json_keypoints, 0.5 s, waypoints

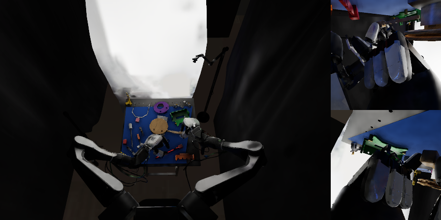R 412 -130 45, 3 83 -56, -98 12 13, 17, tips 47 96 65, 49 52 70, 27 75 4, 40 74 -11, 54 71 -26. L 288 -39 70, -21 -93 -30, 96 -26 14, 19, tips 31 -97 70, 28 -54 72, 13 -73 13, 26 -76 -3, 41 -77 -15. Camera -139 -24 1206, 53 0 -85, 0 -100 0
{"right": {"points": [408.8, -229.4, 111.6, 430.5, -132.1, 42.1, 394.0, -127.5, 47.1], "thumb": [47.1, 95.6, 64.8], "index": [48.9, 51.6, 70.2], "middle": [27.2, 74.8, 3.5], "ring": [40.2, 74.4, -10.9], "little": [53.9, 71.0, -25.8]}, "left": {"points": [313.4, 73.1, 105.9, 306.5, -43.7, 72.9, 269.3, -33.5, 67.6], "thumb": [30.7, -97.1, 70.1], "index": [27.9, -54.3, 72.5], "middle": [13.2, -72.9, 13.4], "ring": [26.3, -76.2, -2.5], "little": [41.4, -76.9, -14.5]}}

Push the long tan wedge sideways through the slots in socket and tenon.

{"right": {"points": [411.0, -226.3, 112.4, 423.9, -127.9, 44.3, 404.3, -125.4, 47.0], "thumb": [47.1, 96.2, 64.9], "index": [48.9, 51.2, 70.3]}, "left": {"points": [313.4, 72.8, 106.1, 308.3, -44.5, 73.4, 267.1, -33.2, 67.6], "thumb": [30.7, -96.6, 69.9], "index": [27.9, -54.4, 72.5]}}
